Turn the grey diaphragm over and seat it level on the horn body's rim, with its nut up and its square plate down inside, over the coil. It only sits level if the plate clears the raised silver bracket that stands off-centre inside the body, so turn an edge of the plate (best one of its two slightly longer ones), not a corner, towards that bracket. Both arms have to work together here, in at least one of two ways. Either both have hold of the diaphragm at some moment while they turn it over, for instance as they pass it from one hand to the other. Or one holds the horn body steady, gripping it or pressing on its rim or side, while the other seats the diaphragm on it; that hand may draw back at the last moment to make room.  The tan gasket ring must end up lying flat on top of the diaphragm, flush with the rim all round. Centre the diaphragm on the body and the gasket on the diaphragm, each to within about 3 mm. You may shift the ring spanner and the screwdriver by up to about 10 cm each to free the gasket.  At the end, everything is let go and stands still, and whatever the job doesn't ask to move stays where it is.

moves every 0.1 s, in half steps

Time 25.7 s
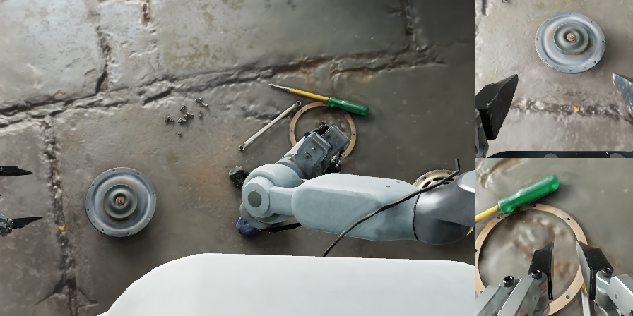C576 R552788329550573547571497430022e584681271 L412757298566572520529500404082e370617251

R519502488507500491500e501532452 L496494502e499508492
R522506482503504494500 L496496498e497508486
R516502494502500496500 L500496502502502498500
R514500497503500494500e501518468 L504498502
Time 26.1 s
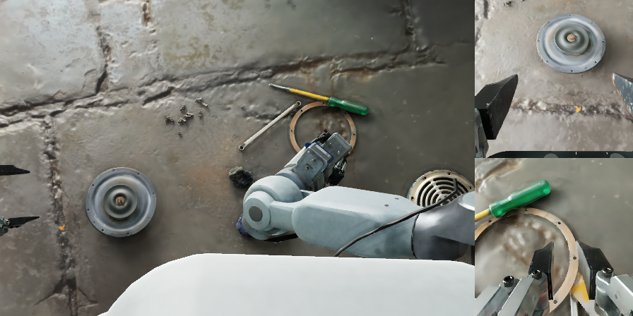C576 R555788327553568550571497430022e585685265 L411757298567571520528500404082e369618250

R516500494505500491500e498524456
R516506482501502494500 L504498502
R507502493 L504498500
Re501504490 Le499504492
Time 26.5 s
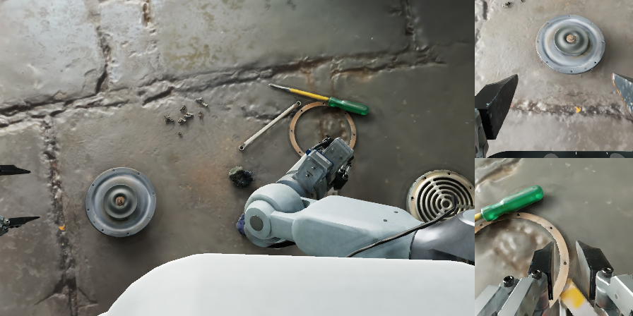C576 R557788326555565552571495430022e584687260 L412757298568571519527500404082e369618250

Re501504490 Le497504492
hold
hold
hold
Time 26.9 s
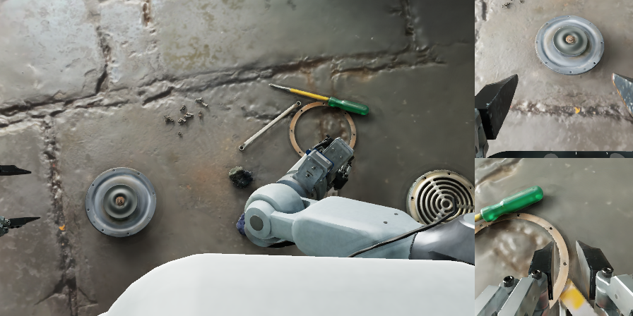C576 R557789326555565551571495430022e584688259 L412757298568571519527500404082e369619250

hold
hold
hold
hold
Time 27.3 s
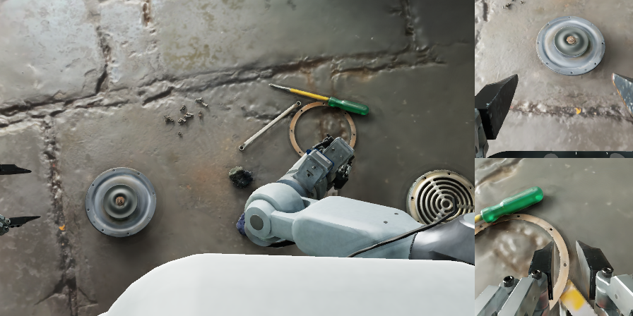C576 R557788326555565551571495430022e584688259 L412756298568571520527500404082e369619250

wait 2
R500512498500500502500
R500522498
R499526494e484520461
R498522496e484524455
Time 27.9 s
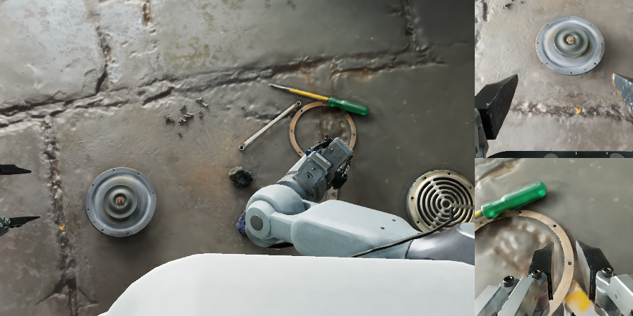C576 R557792326555565552572496430022e582690255 L412757298568571520527500404082e369619249

R503524488498504502500
R504516496
R500514500
R498514498e487514467
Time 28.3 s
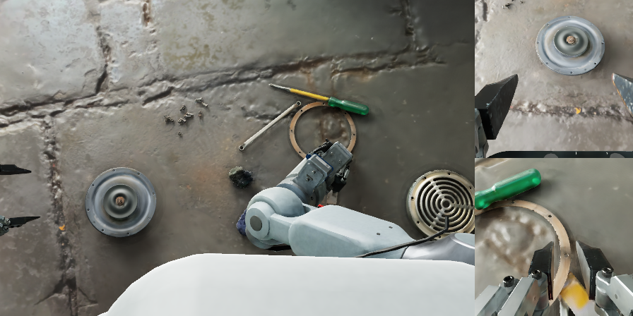C576 R557795326554566552571496430022e580692252 L412757298568571520527500404082e369619249

R500514498500500502500e486516461
R501518490
R502508496
hold
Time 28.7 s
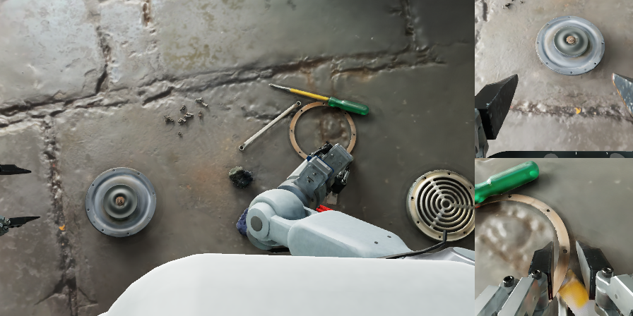C576 R557797325554566552571497430022e578694248 L412757298568571520527500404082e369619249

R498500500500500502493
R498500500500500500493
R498500500500500500488
R500500500500500500490
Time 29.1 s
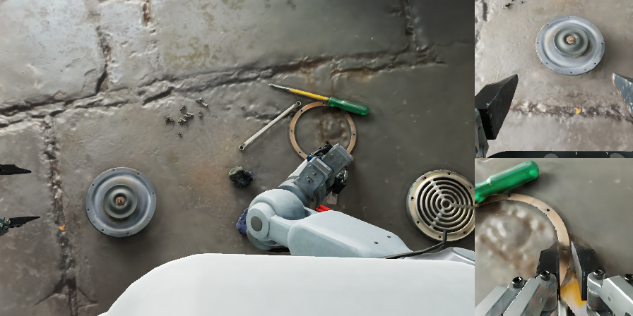C576 R557798325554566552571497430011e578694247 L412757298568571520527500404082e369619249

R498498500500500500492
R498498500500500500494
R498500500500500500495
R498500500500500500495
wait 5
R502500496
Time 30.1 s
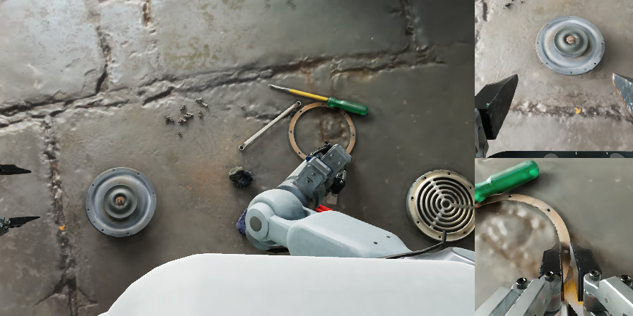C576 R557798325554566552571497430009e578694247 L412757298568571520527500404082e369619249

R503500492
R505492485
R510484477e516506462
R506468479e526504453
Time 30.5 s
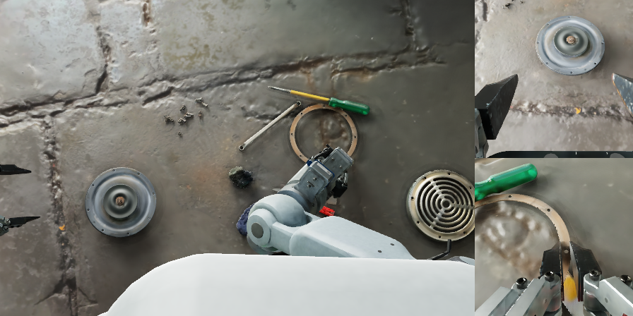C576 R558795322554566552572496430009e581694244 L412757298568571520527500404082e369619249

R500458476500498502492
R481450492500486502492
R465454493500478502492
R445462495500470504492e524498462
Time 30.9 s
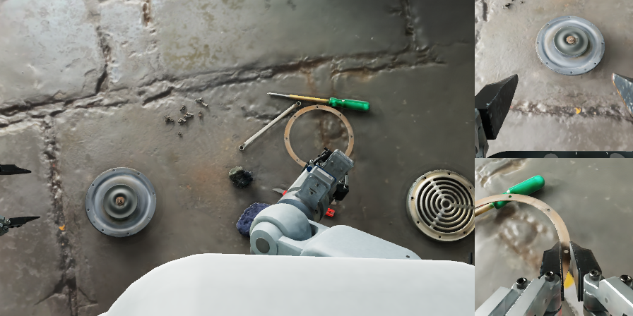C576 R553785321547566559579497439009e588693240 L412757298568571520527500404082e369619249

R437472494500464502492e520500456
R441476490500466502492
R441474496500464502492
R440474498500462502492
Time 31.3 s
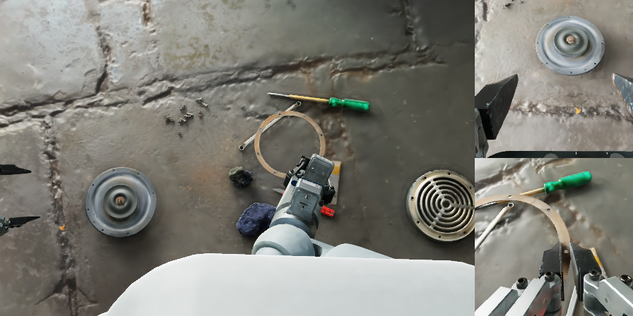C576 R540780320529567569593498462009e592692235 L412757298568571520527500404082e369619249

R438474500502462500492e525490488
R438478502502464500492e519492488
R437488494498464502492
R439494496500462500492
